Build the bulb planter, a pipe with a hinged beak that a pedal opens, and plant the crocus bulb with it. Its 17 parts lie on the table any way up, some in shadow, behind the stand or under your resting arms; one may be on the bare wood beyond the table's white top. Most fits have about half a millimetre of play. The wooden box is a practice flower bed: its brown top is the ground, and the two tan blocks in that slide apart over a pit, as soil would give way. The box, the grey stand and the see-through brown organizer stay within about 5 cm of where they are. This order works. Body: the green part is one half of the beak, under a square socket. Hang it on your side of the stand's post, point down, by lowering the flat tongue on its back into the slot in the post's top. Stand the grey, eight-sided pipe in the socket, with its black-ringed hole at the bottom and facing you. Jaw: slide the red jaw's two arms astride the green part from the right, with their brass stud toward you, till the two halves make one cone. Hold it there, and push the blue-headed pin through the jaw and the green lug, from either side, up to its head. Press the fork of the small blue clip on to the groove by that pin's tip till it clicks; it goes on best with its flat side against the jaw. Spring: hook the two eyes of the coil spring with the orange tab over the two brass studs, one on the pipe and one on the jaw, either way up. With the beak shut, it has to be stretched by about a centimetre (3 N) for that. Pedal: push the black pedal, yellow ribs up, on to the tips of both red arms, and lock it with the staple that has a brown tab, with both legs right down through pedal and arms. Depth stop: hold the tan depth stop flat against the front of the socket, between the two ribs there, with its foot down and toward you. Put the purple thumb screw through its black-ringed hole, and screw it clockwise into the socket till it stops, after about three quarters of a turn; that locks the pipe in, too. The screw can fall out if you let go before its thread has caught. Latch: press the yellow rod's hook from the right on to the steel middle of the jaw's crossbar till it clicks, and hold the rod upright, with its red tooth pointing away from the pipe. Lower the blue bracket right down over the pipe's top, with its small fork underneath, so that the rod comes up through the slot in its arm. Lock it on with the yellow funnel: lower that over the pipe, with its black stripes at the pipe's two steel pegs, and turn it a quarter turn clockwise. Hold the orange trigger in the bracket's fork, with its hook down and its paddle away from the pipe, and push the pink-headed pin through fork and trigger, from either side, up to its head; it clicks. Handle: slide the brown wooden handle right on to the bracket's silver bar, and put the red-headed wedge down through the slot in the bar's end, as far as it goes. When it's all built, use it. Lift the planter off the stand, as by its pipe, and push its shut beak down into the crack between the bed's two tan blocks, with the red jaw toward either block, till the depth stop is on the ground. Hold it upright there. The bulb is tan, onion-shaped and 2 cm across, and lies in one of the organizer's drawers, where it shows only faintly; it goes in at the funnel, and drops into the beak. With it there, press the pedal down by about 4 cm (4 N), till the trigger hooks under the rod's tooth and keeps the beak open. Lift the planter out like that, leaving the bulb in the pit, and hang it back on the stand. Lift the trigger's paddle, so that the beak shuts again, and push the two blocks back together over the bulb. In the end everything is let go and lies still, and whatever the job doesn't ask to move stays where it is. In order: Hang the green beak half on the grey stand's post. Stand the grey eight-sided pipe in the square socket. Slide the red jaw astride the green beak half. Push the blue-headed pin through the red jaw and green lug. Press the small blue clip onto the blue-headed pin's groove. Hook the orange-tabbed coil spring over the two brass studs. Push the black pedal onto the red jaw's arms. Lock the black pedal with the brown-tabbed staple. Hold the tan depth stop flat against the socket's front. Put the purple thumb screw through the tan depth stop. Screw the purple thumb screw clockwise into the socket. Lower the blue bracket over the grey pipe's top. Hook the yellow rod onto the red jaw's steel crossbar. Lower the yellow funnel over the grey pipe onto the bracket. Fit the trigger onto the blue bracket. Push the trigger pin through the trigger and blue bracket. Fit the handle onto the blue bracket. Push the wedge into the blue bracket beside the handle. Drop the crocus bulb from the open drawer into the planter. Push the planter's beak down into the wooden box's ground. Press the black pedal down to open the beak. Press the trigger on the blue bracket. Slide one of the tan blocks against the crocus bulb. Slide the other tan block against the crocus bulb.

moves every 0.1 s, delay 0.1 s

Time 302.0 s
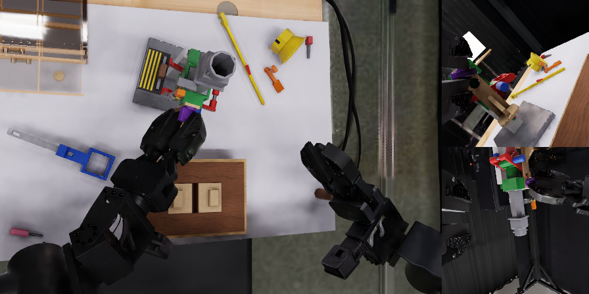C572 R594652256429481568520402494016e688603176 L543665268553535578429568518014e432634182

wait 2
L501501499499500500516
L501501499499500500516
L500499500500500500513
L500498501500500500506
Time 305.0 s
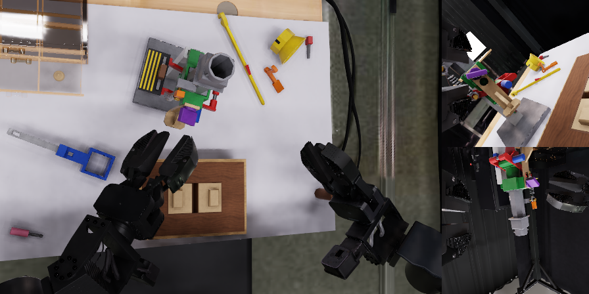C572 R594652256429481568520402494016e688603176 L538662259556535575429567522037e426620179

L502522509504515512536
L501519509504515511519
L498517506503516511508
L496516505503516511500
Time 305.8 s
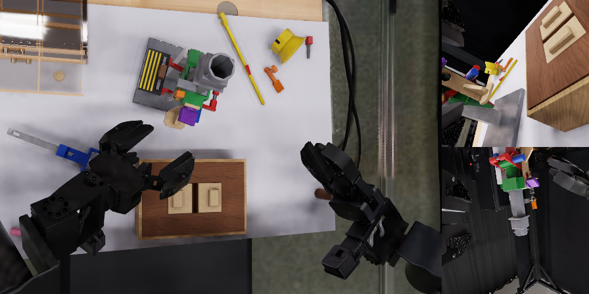C572 R594652256429481568520402494016e688603176 L538677259571552548431541559074e425615184

L495505494504515512500
L494505494504514512500
L494505494503514513500
L494504494503515513500
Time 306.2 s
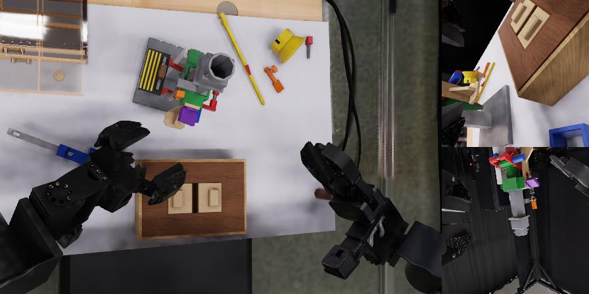C572 R594652256429481568520402494016e688603176 L536680254570563534439528574074e426615188

L494504495504515512500
L493505495504514512500
L493506495504514513500
L494505495504515513500
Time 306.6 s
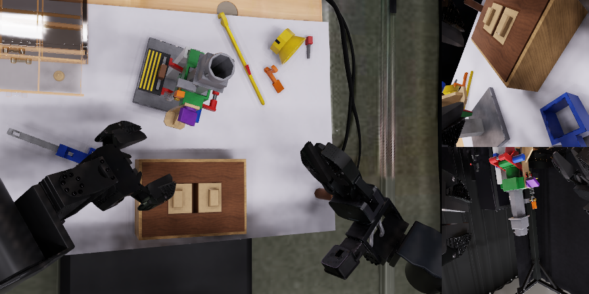C572 R594652256429481568520402494016e688603176 L533683251563575522452515587074e428619194

L494505495503515512500
L493506494503514513500
L493507495503514513500
L494506495502515513500
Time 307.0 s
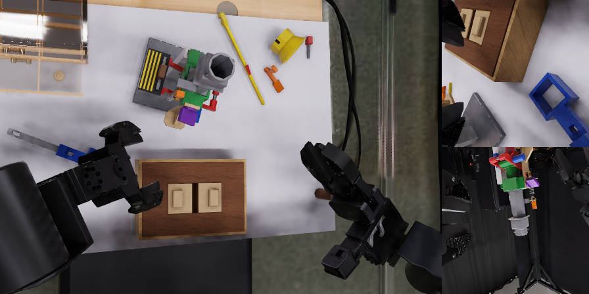C572 R594652256429481568520402494016e688603176 L530686248552585512470505595074e432623202

L492507496502514514500
L492507497503514514500
L491507497503514514500e511486528
L490507497502514514500e511480528
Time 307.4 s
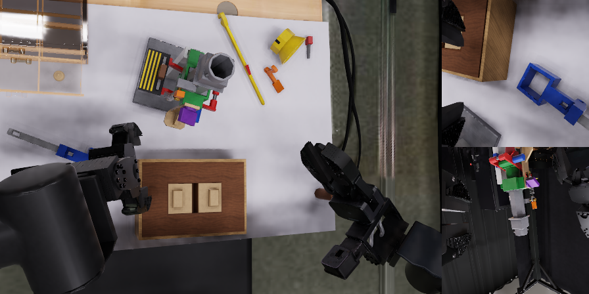C572 R594652256429481568520402494016e688603176 L527690246536593506489499599074e438622213

L488507498502514515500
L488507498503514515500
L488507498502515514500
L487506498502515515500e518468527
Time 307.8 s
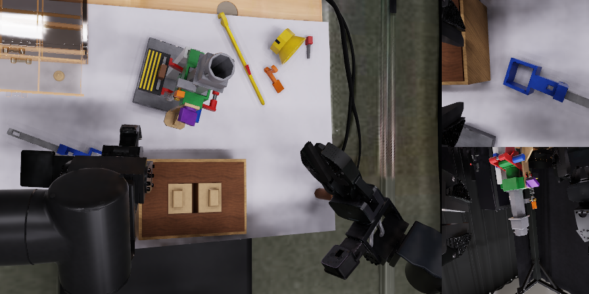C572 R594652256429481568520402494016e688603176 L522692245518598502509497600074e444615224

L486505500502513514500e520468526
L487504501502510512500
L489504502502508510500
L491503500501508509500
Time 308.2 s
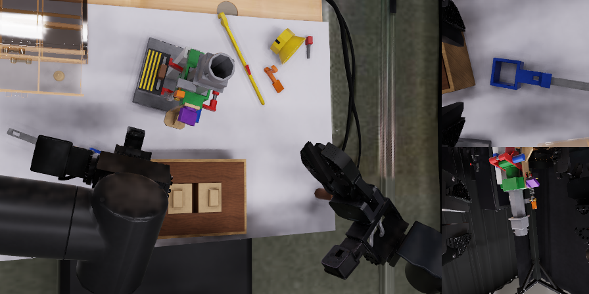C572 R594652256429481568520402494016e688603176 L518694245502600502525497597074e450605233

L491502500501507508500e516477513
L491502501502507508500e516476512
L491501502502507508500
L494501502501504504500
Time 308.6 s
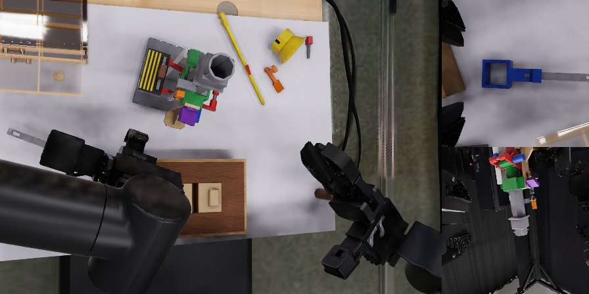C572 R594652256429481568520402494016e688603176 L515695244491600504535499594074e456599237

L497500501
hold
hold
hold
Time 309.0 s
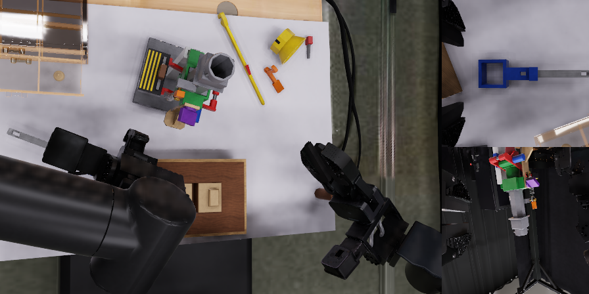C572 R594652256429481568520402494016e688603176 L515695245490599505536499593074e456597238

L490512504499499500500
L484521507
L480522506
L486520504e499495499
L491518503e503496502
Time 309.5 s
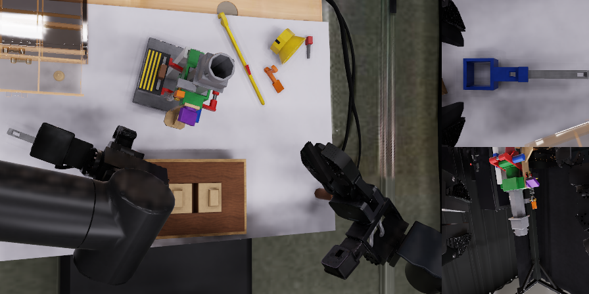C572 R594652256429481568520402494016e688603176 L510703247491600504536500593074e454597236

L492515502
L494512501499500501500
L496510502
L498508501
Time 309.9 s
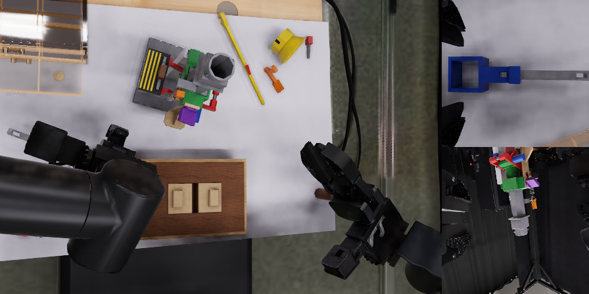C572 R594652256429481568520402494016e688603176 L507708248490599503535500593074e455596236

L498508499
L499509500
L499509500
L499507500
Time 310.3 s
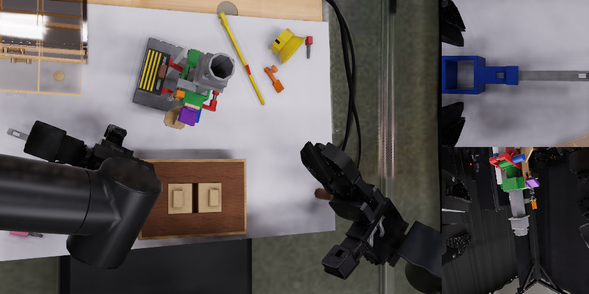C572 R594652256429481568520402494016e688603176 L507711247490599503535501594074e455598237

L500504500
L500502500e504497502
hold
hold
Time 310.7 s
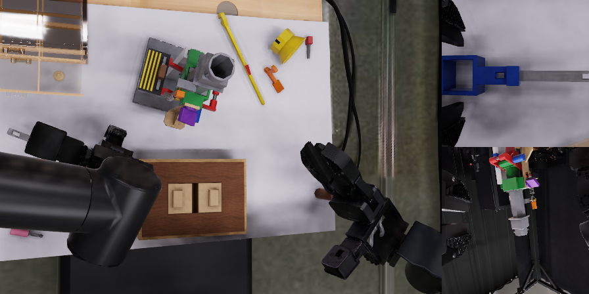C572 R594652256429481568520402494016e688603176 L507712247490599503536501593074e456598237

hold
L500501501500500500460
L500501501500500500460
L499500501500500500460
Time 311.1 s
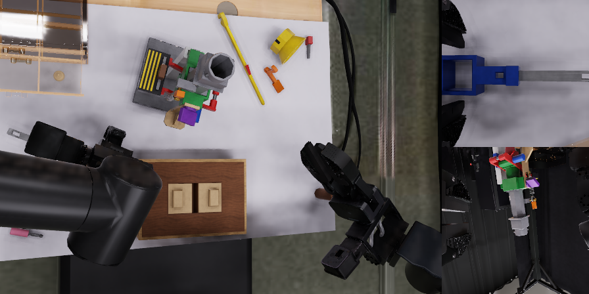C572 R594652256429481568520402494016e688603176 L507712247490599503536501593055e456597237

L500500500500500500460
L500500500500500500460
L500500500500500500460
L500500500500500500460
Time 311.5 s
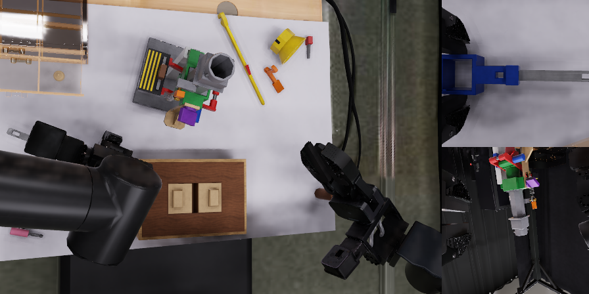C572 R594652256429481568520402494016e688603176 L507712247490599503536501593050e456597237

hold
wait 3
R502506506501497492515
R504512513501495485515
R508513518502495482512
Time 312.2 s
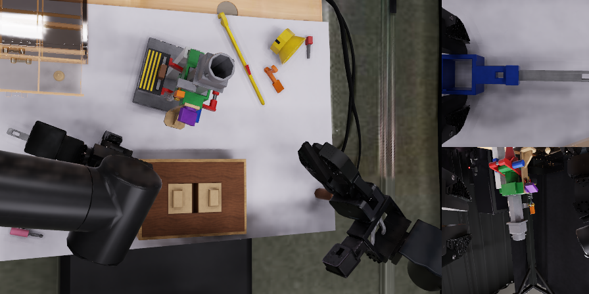C572 R594655258425489565510401494025e688602176 L507712247490599503536501593050e456597237

R506513517502494481505
R505514518502494481500
R505514519503495482500
R503517520503495482500
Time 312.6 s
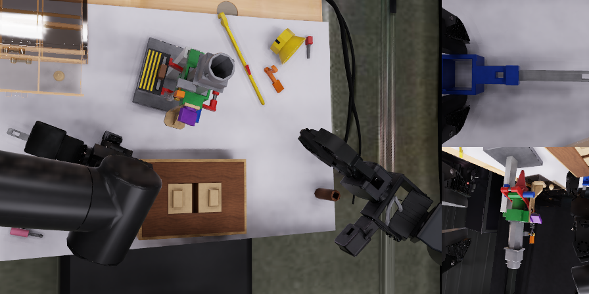C572 R595662264419508558484402492030e688601176 L507712247490599503536501593050e456597237

R500518521503494482500
R498519524503494482500
R497519527503494482500
R495519529502494482500
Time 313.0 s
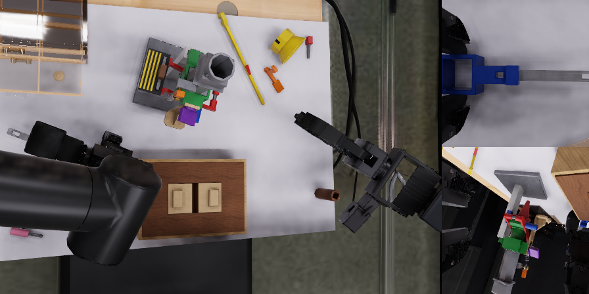C572 R594671273419528551460410486030e687603183 L507712247490599503536501593050e456597237

R494519531502494482500
R496510520502496490500
R495510521502496490500
R493518525501494485500
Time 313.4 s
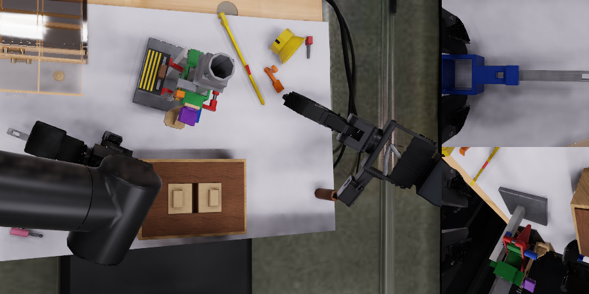C572 R592678281423543547444419482030e685607193 L507712247490599503536501593050e456597237

R493509522501496490500
R495508524501496489500
R493515527500494485500
R492507523501496490500
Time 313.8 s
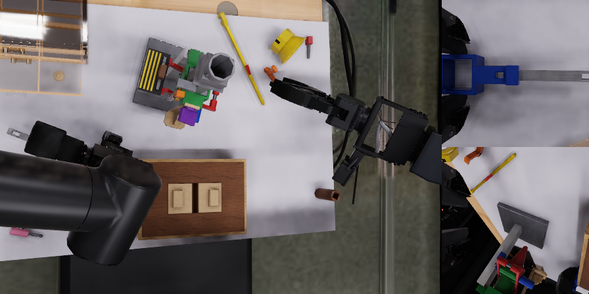C572 R588684291429557540431431476030e681610204 L507712247490599503536501593050e456597237

R494507524501496489500
R492514527500494484500
R488511533500493483500e472493548
R490510533500494482500e469489547
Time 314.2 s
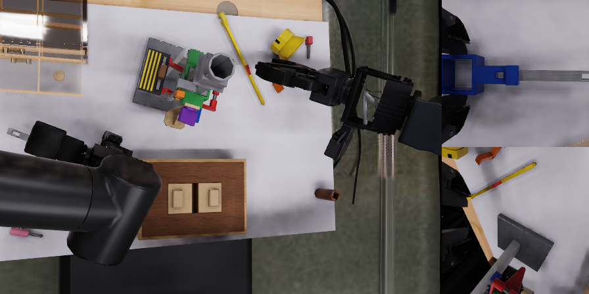C572 R584689300438570535422446470030e673610219 L507712247490599503536501593050e456597237

R492510530500494481500
R491508528499493482500
R493506527499494482500
R495503525500495483500
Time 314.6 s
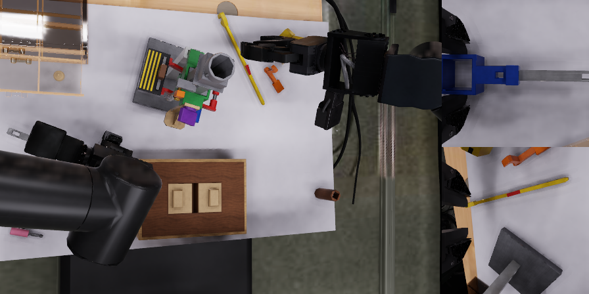C572 R580693311455585529413467462030e659607235 L507712247490599503536501593050e456597237

R498502516500497489500
R499501513500498490500
R500503512500498489500
R495500511500497490500
